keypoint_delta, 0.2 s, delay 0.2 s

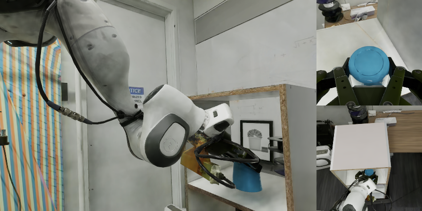R 248 163 495, 76 60 27, 33 1 -94, 64. Camera 250, 0 -3 100, 100 4 0

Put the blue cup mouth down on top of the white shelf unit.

R423453472508505464483503541
